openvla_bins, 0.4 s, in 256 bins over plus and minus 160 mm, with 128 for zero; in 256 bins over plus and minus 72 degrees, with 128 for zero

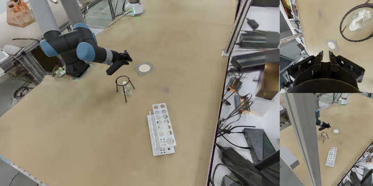R -69 -182 886, 58 -2 81, -70 48 52, 23. Camera 736, -11 -64 -76

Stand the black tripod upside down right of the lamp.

114 192 80 150 104 144 91
